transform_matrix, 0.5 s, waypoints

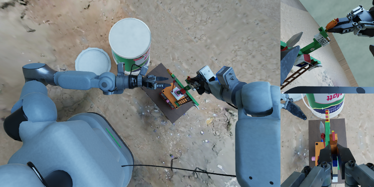R 547 -24 558, 0 50 -87, 100 1 0, 10. L 474 30 551, 75 -65 7, -37 -33 87, 101. Camera 274 3 1205, 9 11 -99, 77 -64 0
right matrix: -0.008 1.000 -0.004 0.547 0.866 0.008 0.500 -0.024 0.500 0.001 -0.866 0.558; gripper: 0.010
left matrix: 0.546 -0.367 0.753 0.474 0.681 -0.330 -0.654 0.030 0.488 0.870 0.069 0.551; gripper: 0.101

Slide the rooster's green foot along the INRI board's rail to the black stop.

right matrix: -0.010 1.000 -0.004 0.547 0.868 0.010 0.497 -0.031 0.497 0.001 -0.868 0.557; gripper: 0.000
left matrix: 0.547 -0.366 0.753 0.474 0.681 -0.330 -0.654 0.029 0.488 0.870 0.069 0.551
